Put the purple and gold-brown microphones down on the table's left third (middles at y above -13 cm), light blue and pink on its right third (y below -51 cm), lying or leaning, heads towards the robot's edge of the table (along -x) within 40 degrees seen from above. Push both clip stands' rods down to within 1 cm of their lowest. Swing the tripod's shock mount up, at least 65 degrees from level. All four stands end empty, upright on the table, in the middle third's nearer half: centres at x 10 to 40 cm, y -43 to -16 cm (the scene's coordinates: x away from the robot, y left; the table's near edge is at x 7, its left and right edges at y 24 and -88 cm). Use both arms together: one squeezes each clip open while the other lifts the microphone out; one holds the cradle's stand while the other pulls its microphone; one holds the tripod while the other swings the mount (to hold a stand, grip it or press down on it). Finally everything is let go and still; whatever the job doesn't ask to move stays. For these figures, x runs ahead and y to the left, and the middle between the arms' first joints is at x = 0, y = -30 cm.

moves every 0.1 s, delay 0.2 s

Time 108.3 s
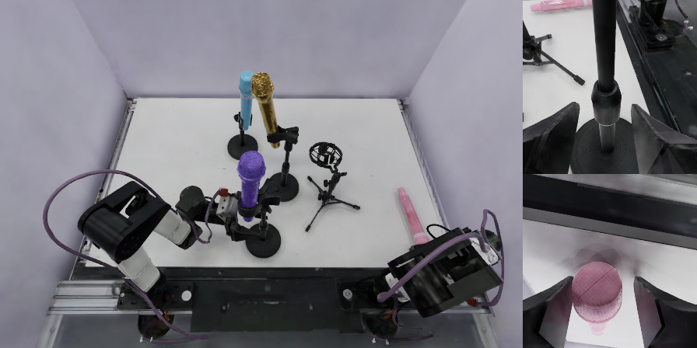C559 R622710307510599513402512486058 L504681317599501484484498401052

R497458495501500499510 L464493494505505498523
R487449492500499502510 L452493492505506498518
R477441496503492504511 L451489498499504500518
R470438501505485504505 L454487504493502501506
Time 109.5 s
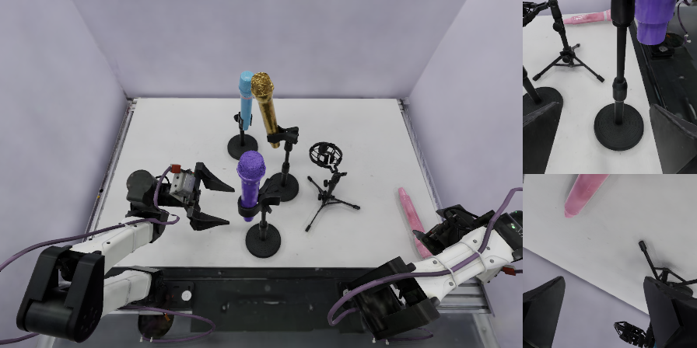C559 R609671315510590543429537440077 L482657322600499493493500400088

R451466520529447489506 L492448485488485504500
R453467519529448491506 L494452483487484505500
R454468517531450491506 L495454481487483506500
R455467515532451491500 L496454479489482507500
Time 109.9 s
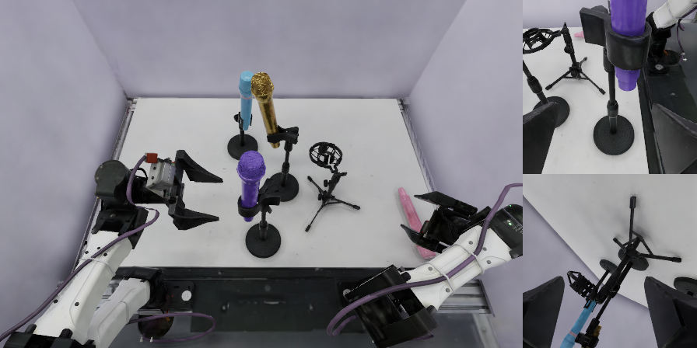C559 R596663320493578562467557424081 L479635317600500502502501400091

R456467513535452491500 L504468489488484507500
R456465511537452491500 L512480498486487507500
R456465509539453491500 L515495507491492504500
R456465508540454492500 L515501515496494502500
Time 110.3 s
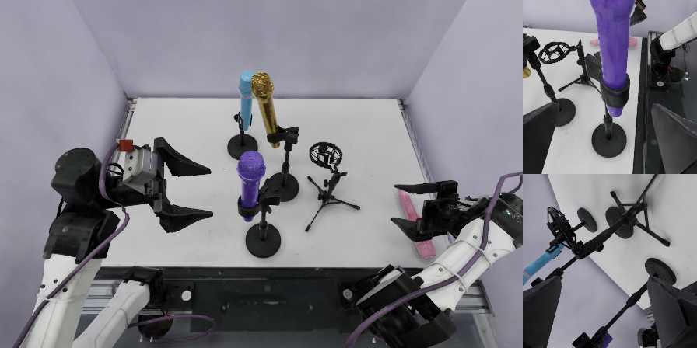C559 R585657324469564570507575434084 L478616310599503516516499401091

R457465506541456493506 L507506509499496501500
R458466505542457494506 L501503498501499500500
R458466503543458495506 L499502494
R458467502543458497500 L499502495
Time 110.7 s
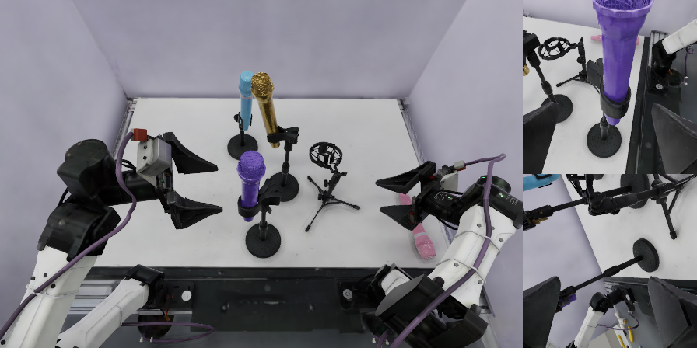C559 R573651327442548566537587469088 L482615313598508520520494402091

R457468501544459498500 L501503496
R458468500544460500500 L501505497
R457470499544462501500 L501505498
R457470499545462502500 L501505498
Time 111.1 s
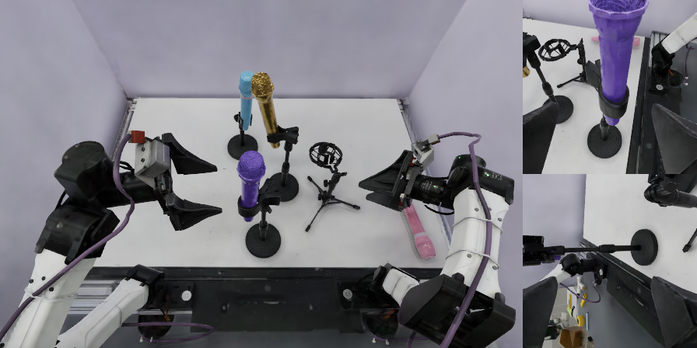C559 R561645328420534549547587517091 L482614312598507520520495402091

R455472498545463504500 L501504498
R455472498546463505500 L501502499
R454476500546464505500
R453478502548465505500
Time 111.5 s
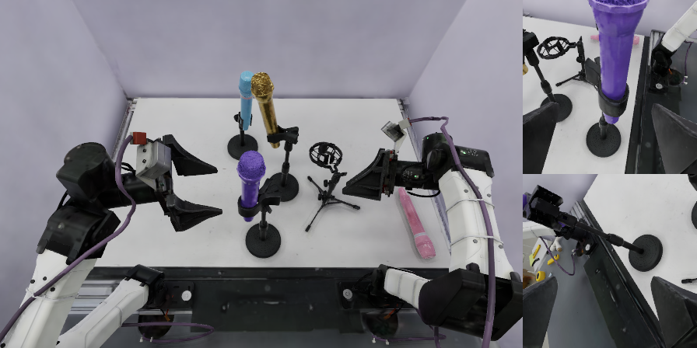C559 R548639327406524523533569564091 L482616312598507520520494402091

R451482505550466503500
R450485509552467502500
R451486508546472504500
R453489506539476504500
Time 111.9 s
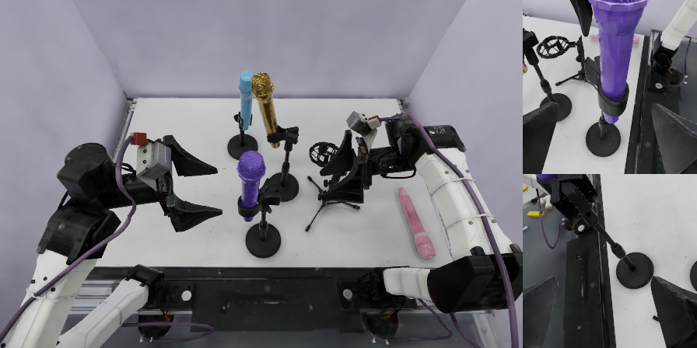C559 R533635326402522495503536593091 L482616312598508520520494402091

R469493496524485504500
R482494489513492504500
R494494493504497505500
R499493494499499505500
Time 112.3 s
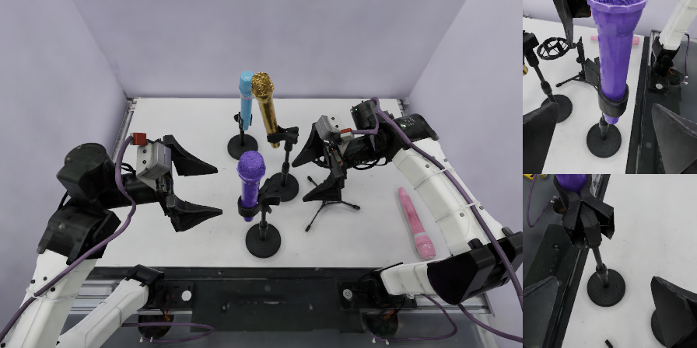C559 R520633326406525479479505598091 L482615312598507520520495402091

R500492497498499505500
R499494497498499504500
R499494497498498505500
R499494497498498505500
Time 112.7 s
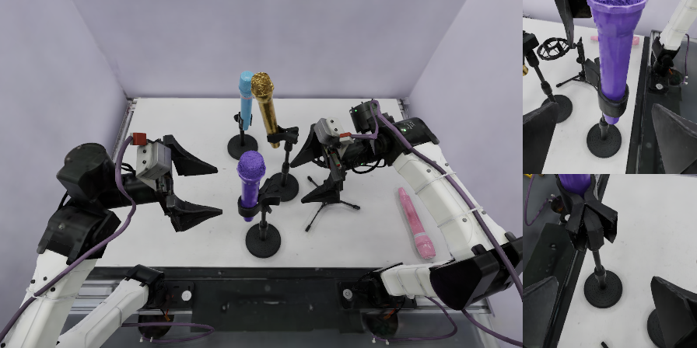C559 R520633325406525479479502598091 L482615312598507520520495402091

R499494497498498505500
R498494496498498504500
R498495497499498504500
R499497498499499503500
R499498499
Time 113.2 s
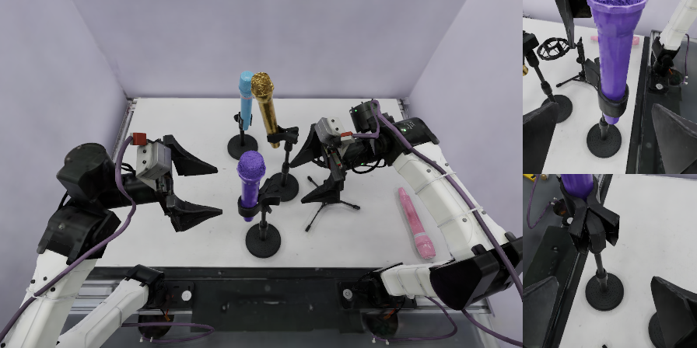C559 R519632324405523478478503597091 L482615312598507520520495402091

hold
hold
hold
hold
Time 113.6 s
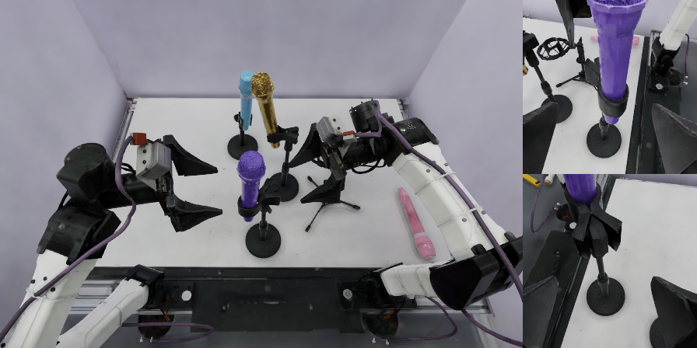C559 R519631324405520476477503597091 L482615312598507520520495402091

hold
hold
hold
R495501499504500499500 L502498501502497499500
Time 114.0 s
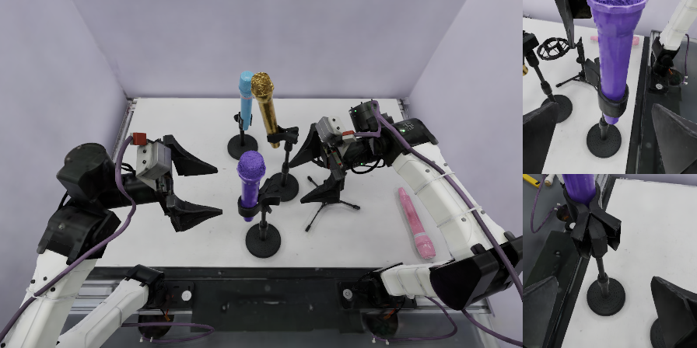C559 R519631324405520477477503597091 L482615312598507520520495402091

R488501499507501498500 L504496502504494498500
R479503496506500499492 L508496501504492498500
R472504496506500499492 L511495503504490498500
R470506498504500499490 L517500509502490500493
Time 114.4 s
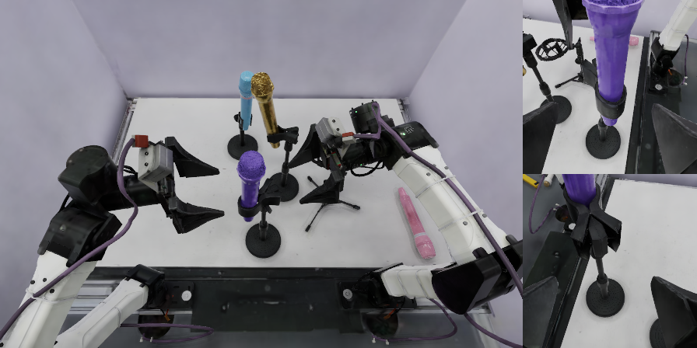C559 R518631323405520477477502597091 L483616311598507520520496402091

R470507501503501498495 L522507517499490501494
R472510505502502497495 L527505521499491501471
R474513507500502497500 L532504524499492500475
R480512508500502497500 L529497520501494499475
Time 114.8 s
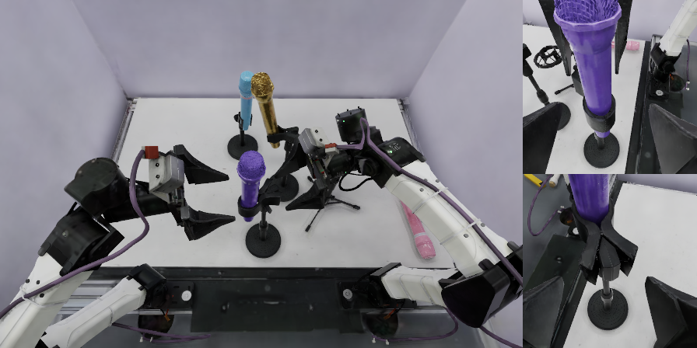C559 R510633319406520472472501596080 L489616308597506522522498402083

R484512508500502497500 L522490515503495497491
R489506507502502498500 L514487511504495497495
R493501505503501499500 L510483507506497496500
R497501505502502499500 L503486503504499497500
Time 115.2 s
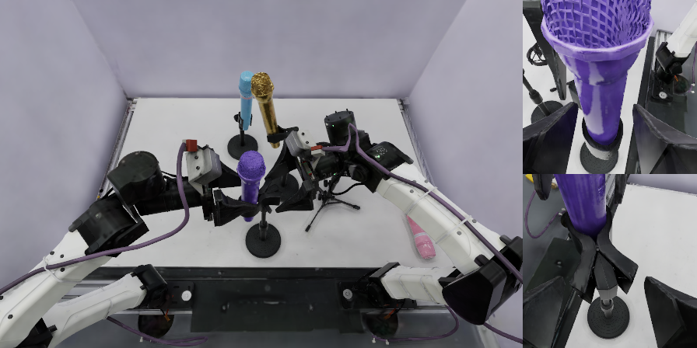C559 R505635318407520471471502596078 L499620312597511523524495403055

R499502504501502498500 L497490500503500498500
R499502504 L495489500503499498500
R499502504 L495489499503500498500
R499502504 L496490500503499498500
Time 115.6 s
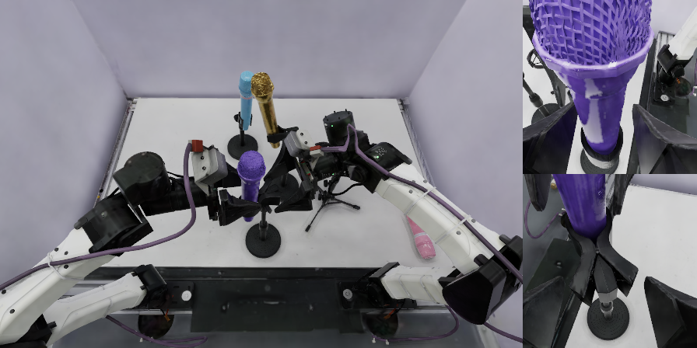C559 R505635318407520471470502596078 L500620312597511524525495403054

R499502504 L496490500503499498500
R499502504 L496491500503499499500
R499502504 L497491500503500499500
R499501504 L497492500
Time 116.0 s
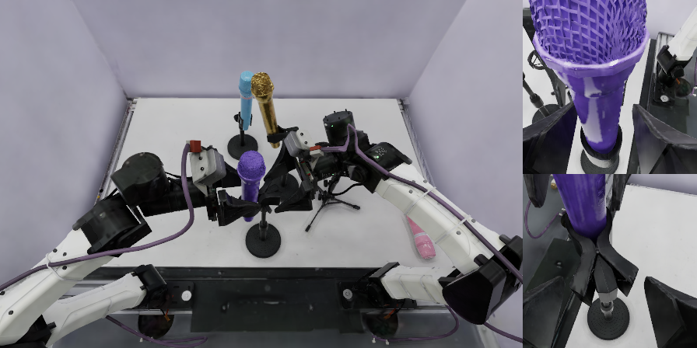C559 R505635318407520471471502596078 L500620312597510524524496403054

R499500503 L498492501
R498499503 L498493501
R498500502 L499495500
hold
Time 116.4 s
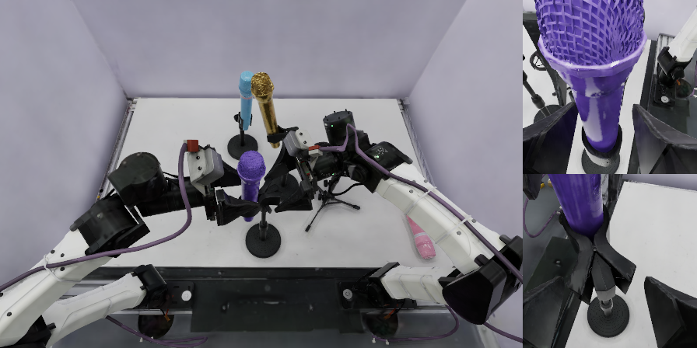C559 R505635319406522472472502596078 L500618312596509525525496403054

hold
hold
hold
hold
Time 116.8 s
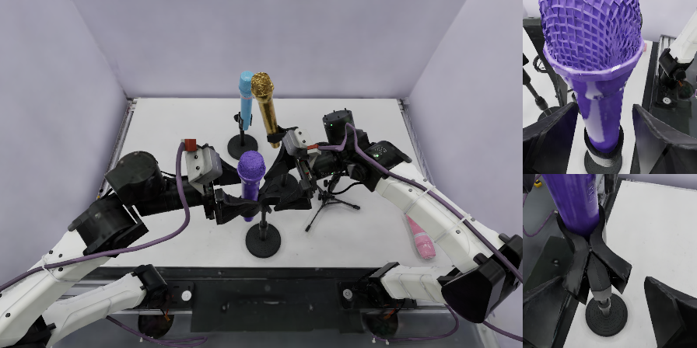C559 R505636319406523473473502596078 L499618312596509525525498403054

hold
L500500500500500499460
L500500501500500500460
L500500501500500500460
